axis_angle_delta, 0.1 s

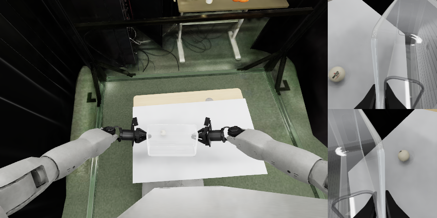R 369 -103 170, 10 91 -41, 76 -34 -56, 11. L 377 141 172, 0 -95 -31, -80 -19 57, 11. Base. Camera 159 56 1043, 40 0 -92, -3 -100 -1

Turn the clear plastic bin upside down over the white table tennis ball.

right position: 1.1 1.1 -0.4; rotation: -0.03 0.92 -0.40 8.0; gripper: 0.0
left position: 1.2 1.1 -0.3; rotation: 0.12 0.90 0.43 8.1; gripper: 0.0
base: 0.0 0.0 0.0
